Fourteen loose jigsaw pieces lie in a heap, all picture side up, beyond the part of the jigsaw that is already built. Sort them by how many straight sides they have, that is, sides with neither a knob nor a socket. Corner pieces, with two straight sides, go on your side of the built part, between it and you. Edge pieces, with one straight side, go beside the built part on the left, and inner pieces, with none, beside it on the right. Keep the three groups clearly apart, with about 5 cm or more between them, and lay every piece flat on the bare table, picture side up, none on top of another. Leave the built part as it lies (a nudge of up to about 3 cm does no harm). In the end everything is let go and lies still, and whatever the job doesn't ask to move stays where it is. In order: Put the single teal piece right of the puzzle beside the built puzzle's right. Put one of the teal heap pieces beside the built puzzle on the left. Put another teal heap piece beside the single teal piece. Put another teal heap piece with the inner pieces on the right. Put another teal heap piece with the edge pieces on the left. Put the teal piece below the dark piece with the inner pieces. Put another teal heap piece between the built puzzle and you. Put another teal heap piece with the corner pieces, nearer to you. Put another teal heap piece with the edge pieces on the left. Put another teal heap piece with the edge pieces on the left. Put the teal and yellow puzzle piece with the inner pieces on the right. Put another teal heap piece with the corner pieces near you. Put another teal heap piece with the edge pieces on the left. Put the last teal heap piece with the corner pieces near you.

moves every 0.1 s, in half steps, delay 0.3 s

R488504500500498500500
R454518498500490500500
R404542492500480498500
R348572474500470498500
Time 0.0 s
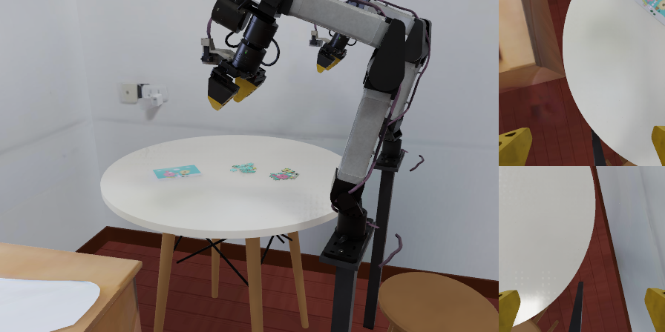C520 R567542631459590518544501590094 L487542473458589519541500591094

R306600449500464500500
R283620413502460502500
R280636374503458507500
R292646337504458511500
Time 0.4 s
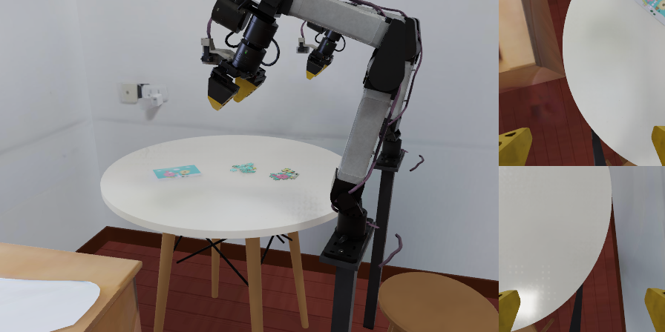C520 R553550627461591512531501595094 L487542473458589519541500591094

R361598385504476513500
R383596373504478515500
R400598359504478515500
R410616337502474512500
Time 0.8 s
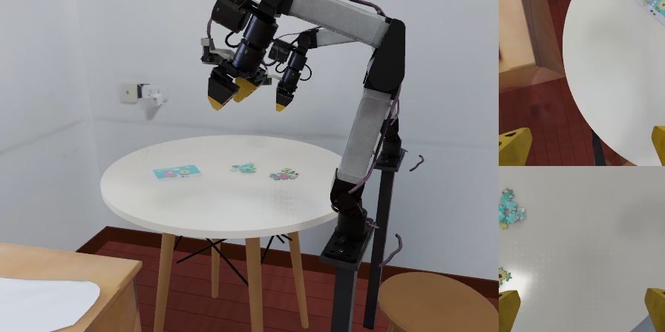C520 R520579599464593498500502600094 L487542473458589519541500591094

R437624331501472506500
R464588387499484506500
R471534453498496510500
R473500493500504512500
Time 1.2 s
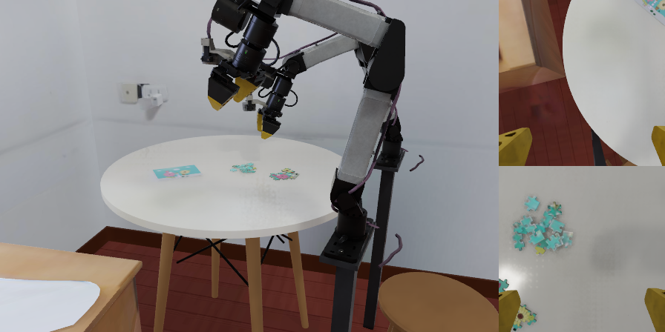C520 R509596575463592493484501599094 L487542473458589519541500591094

R479494507501506508500
R489498506501504504500
R493500505
R493500505
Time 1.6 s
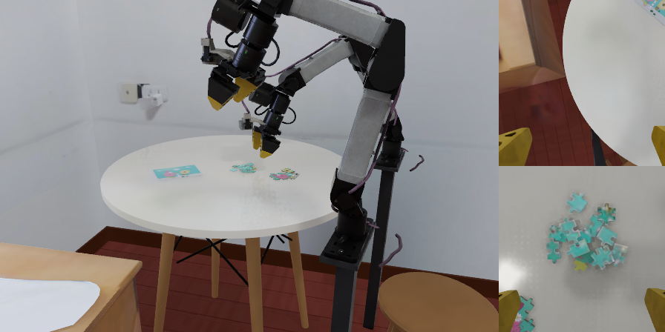C520 R507601568460591491480501598094 L487542473458589519541500591094

R493500503
R495502503
R498502502
hold
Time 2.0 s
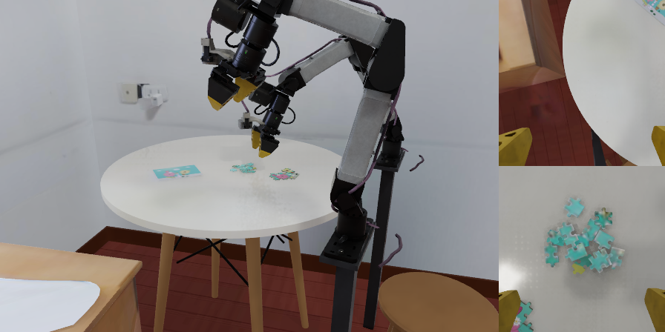C520 R506601568459591492481500598094 L487542473458589519541500591094

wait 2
R471504505497502495460
R441506510491504490460
R423508511488504488460
R436510509489502484474
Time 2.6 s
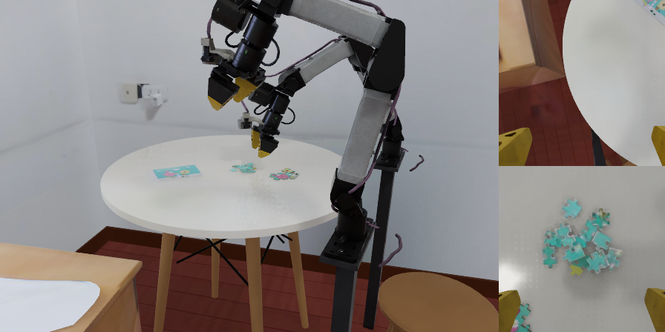C520 R505601569459591492482500598085 L487542473458589519541500591094

R463512502489500482484
R485510495489498482500
R500518490491498482500
R506524489490498484500
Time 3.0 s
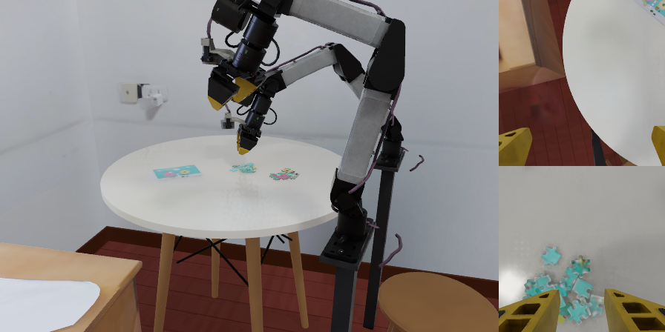C520 R490602573459591492487503599032 L487542473458589519541500591094

R508526491492498485500
R508524491492498487500
R506518491494498489500
R507510493493498493500
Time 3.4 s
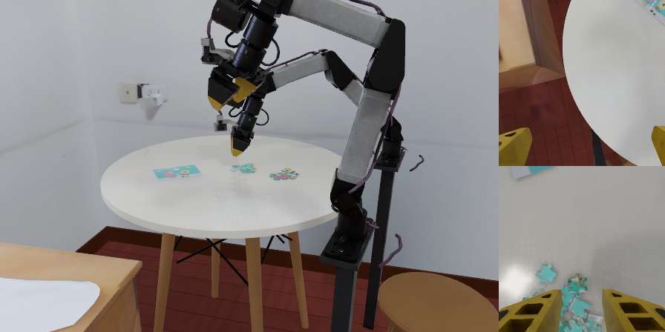C520 R486605573464593489487507599030 L487542473458589519541500591094

R509508495495498493500
R511512498495498493500
R511514496495498491500
R511516496495498491500
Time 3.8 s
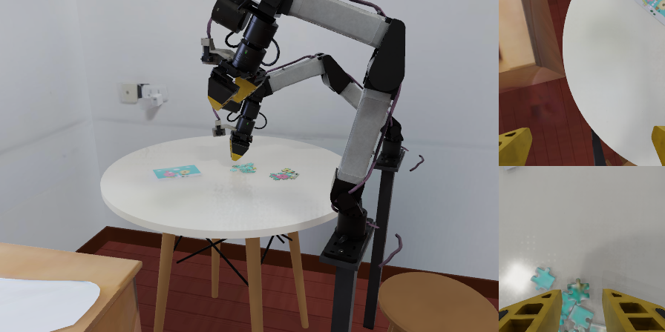C520 R486608572467593488487508599030 L487542473458589519541500591094

R511512494495498493500
R509504493497498493500
R509500493497498495500
R509500493497498495500
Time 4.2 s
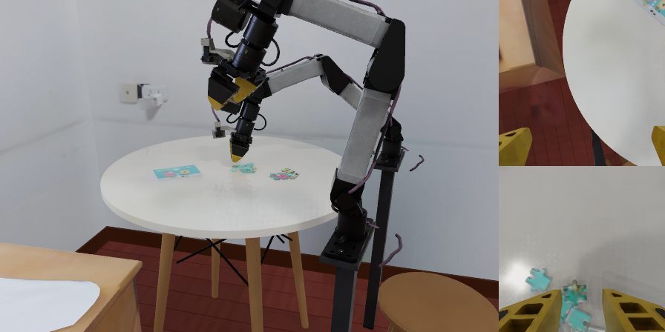C520 R486610573468594488488509599030 L487542473458589519541500591094

R509502493497498495500
R509500493497498495500
R507500495
R505500497
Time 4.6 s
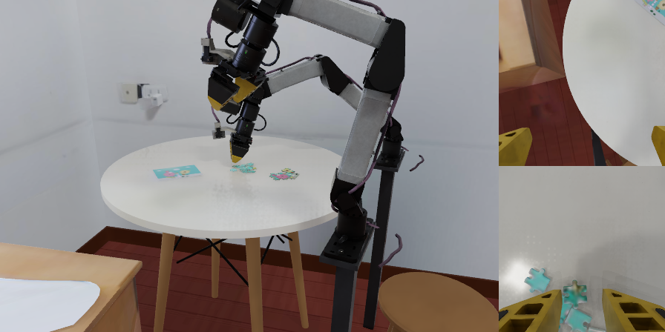C520 R486610573468594487488509599030 L487542473458589519541500591094

hold
hold
hold
hold
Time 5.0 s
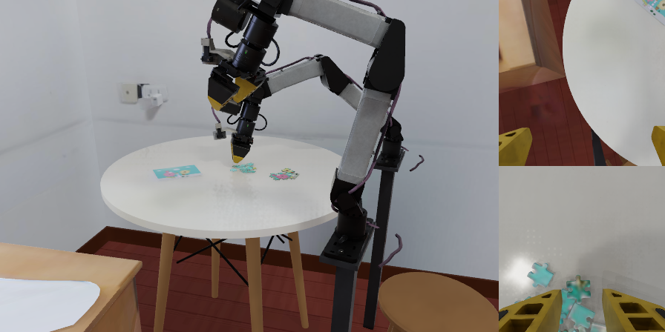C520 R487610572470594486487511599030 L487542473458589519541500591094

R501506496500498500500
R501510492500498498500
R504514490501496496500
R504516490
R505518493
R505516495501498496500
R505516495
R505516493
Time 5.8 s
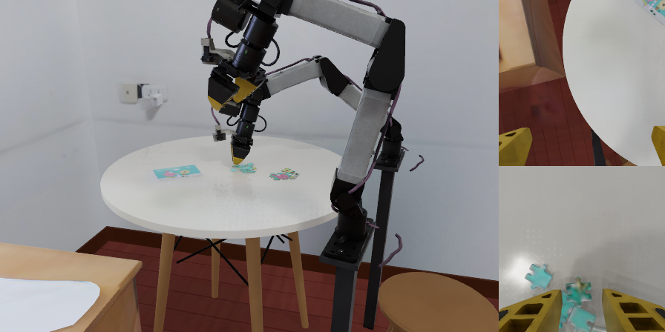C520 R488611572472595486487511599030 L487542473458589519541500591094

R505512493
R503508494
R503506494
R503506494
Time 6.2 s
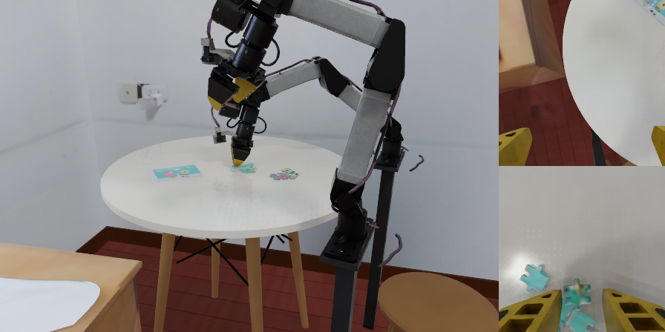C520 R488613572473595486488511599030 L487542473458589519541500591094

R503506494
R503506494
R503506494
R503506494
R503506496
R502506498
R502506502
R502504502
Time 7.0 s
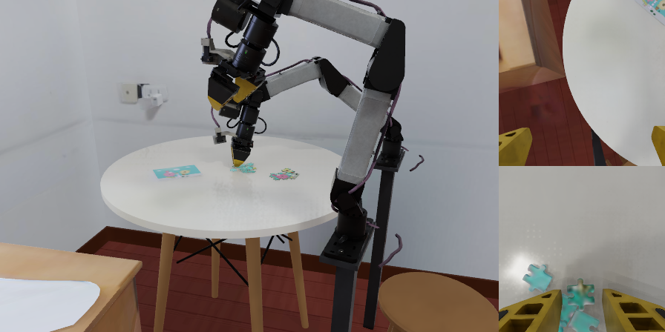C520 R488613571473595486487511599030 L487542473458589519541500591094

R502504502
R502504502
R502504502
R504504501
R504504503
R504504503
R504504501500500498485
R504504501501500496485
R506504501501500496492
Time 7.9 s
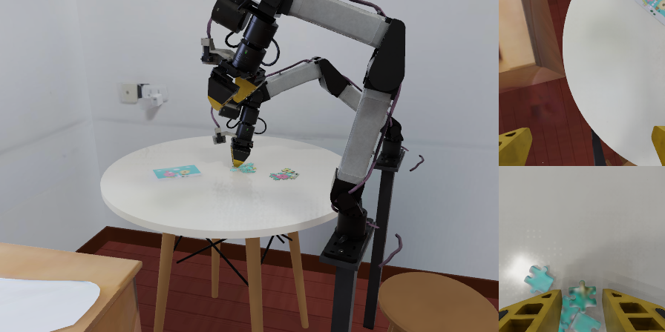C520 R488613571472595486487511598030 L487542473458589519541500591094

R506502501
R506502501
R506502501
R506502501501500496506
